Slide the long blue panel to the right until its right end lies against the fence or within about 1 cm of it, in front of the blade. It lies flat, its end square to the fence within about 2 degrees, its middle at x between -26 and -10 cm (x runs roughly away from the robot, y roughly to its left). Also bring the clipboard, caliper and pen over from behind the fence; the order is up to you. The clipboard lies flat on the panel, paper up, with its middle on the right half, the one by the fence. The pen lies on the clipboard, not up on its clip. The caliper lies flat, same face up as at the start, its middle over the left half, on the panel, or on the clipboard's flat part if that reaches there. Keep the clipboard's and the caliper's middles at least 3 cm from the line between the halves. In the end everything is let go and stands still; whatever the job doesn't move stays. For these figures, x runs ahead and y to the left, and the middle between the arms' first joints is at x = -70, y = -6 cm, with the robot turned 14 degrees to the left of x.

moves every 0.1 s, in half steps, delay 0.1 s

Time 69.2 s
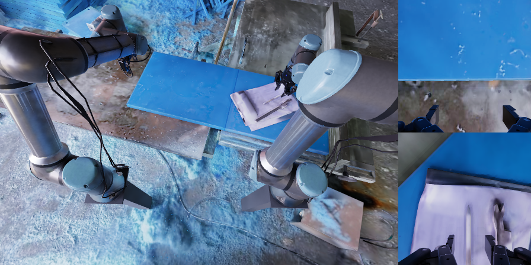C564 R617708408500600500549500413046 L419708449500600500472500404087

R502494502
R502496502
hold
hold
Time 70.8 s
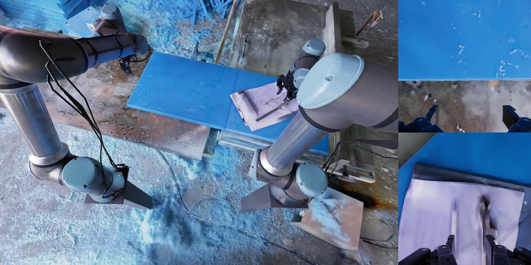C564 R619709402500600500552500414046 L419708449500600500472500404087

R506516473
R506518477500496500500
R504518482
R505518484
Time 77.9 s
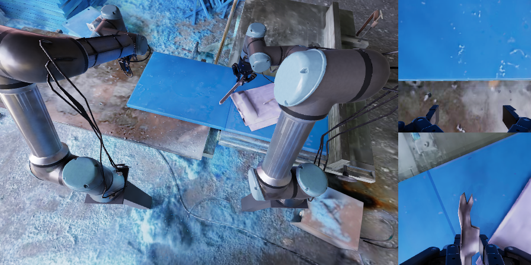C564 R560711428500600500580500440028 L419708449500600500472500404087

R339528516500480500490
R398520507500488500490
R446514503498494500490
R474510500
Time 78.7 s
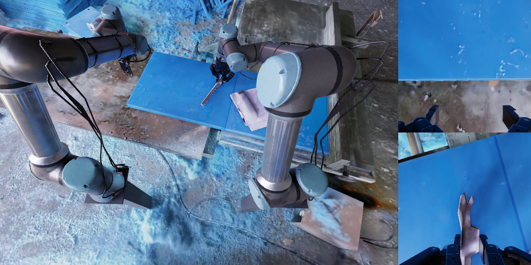C564 R540714430500600500585500447028 L419708449500600500472500404087

hold
R502504500
R502506500
R502506500
R502508500
R502508500
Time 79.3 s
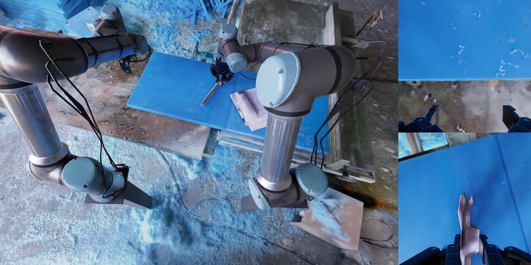C564 R540715430500600499585500447028 L419708449500600500472500404087

R502508500
R502508500
R502508500
R502510500
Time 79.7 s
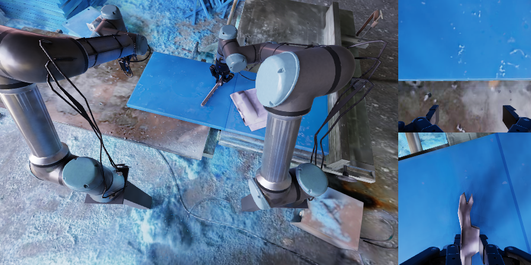C564 R540716430500600499585500447028 L419708449500600500472500404087

R502510500
R502510500
R502508498
R502508498
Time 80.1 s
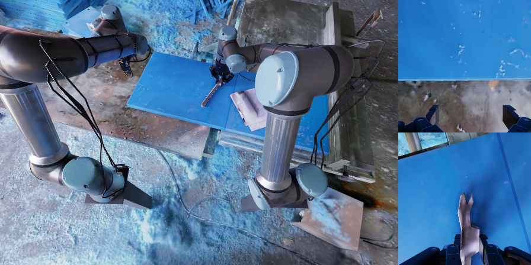C564 R540717431500600499585500447028 L419708449500600500472500404087

R502506498
R502506500
hold
hold
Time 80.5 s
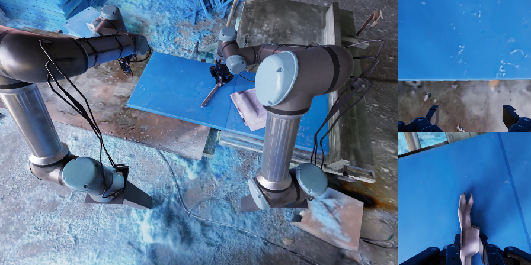C564 R540718430500600499585500447028 L419708449500600500472500404087

hold
hold
R502500500502500500525
R502500498500500500525
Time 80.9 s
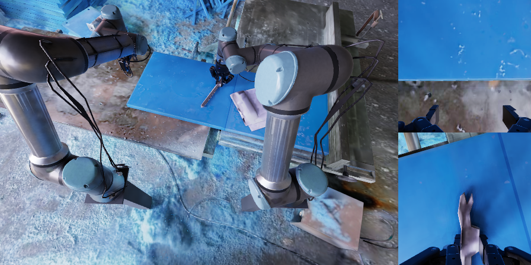C564 R540718430500600499585500447028 L419708449500600500472500404087

R502498500500500500525
R500498500500500500525
R500496500500500500524
R500496500500500500508
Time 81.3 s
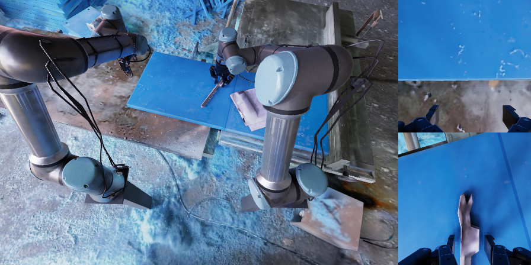C564 R540718430500600499585500447049 L419708449500600500472500404087

hold
hold
hold
hold
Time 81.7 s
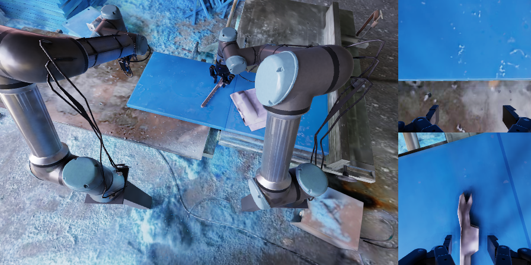C564 R540718430500600499585500447053 L419708449500600500472500404087

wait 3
R500490500
R500478500
R500466500
R500458500
R500454500
R500454500
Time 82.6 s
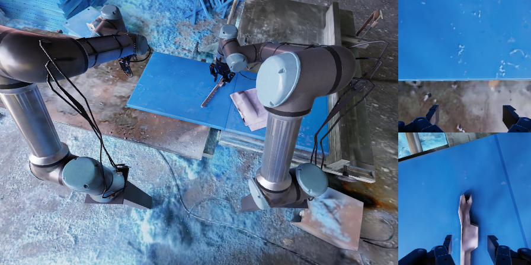C564 R540714430500600499585500447053 L419708449500600500472500404087

R500454500
R500452498
R500452498
R500450498
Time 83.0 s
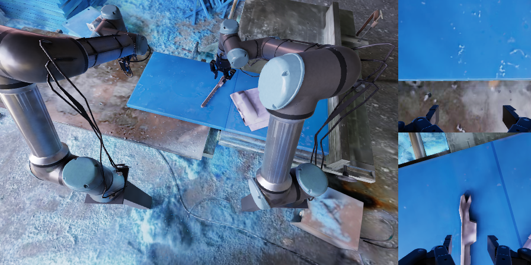C564 R540709430500600499585500447053 L419708449500600500472500404087

R500450500
R500452500
R500464500
R500476500
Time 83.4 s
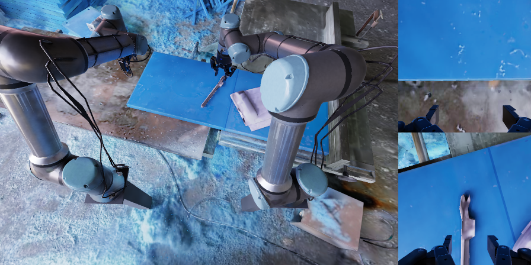C564 R540702430500600499585500447053 L419708449500600500472500404087

R500488500
R500494498
hold
hold
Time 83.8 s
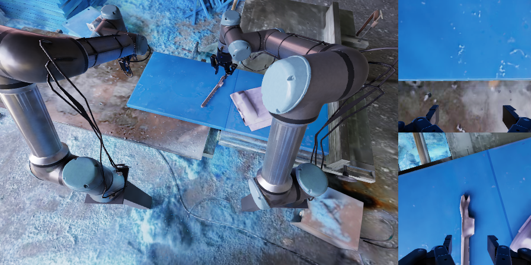C564 R540700430500600499585500447053 L419708449500600500472500404087

hold
hold
hold
hold
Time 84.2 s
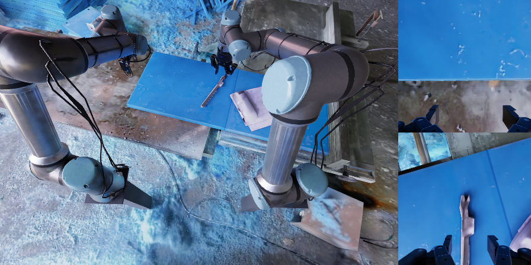C564 R540700430500600499585500447053 L419708449500600500472500404087

hold
hold
hold
hold
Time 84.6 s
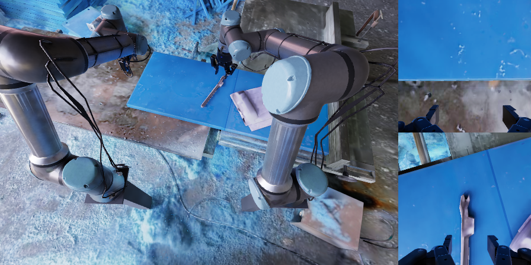C564 R540700430500600500585500447053 L419708449500600500472500404087

hold
hold
hold
hold
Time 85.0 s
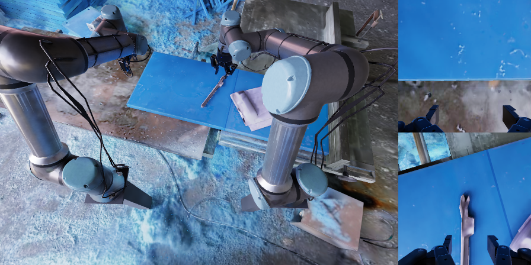C564 R540700430500600500585500447053 L419708449500600500472500404087

done
